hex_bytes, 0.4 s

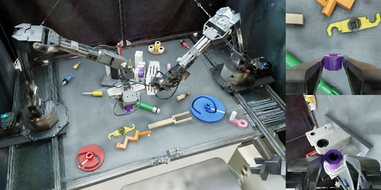R -3 773 834, -38 48 79, -10 83 -55, 34. L -67 795 643, 6 97 -24, -96 -1 -28, 29. Camera 864, 0 74 67, 100 0 0

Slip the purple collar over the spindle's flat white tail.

80080080080080080090A7FF7FE7FF800800800FFF
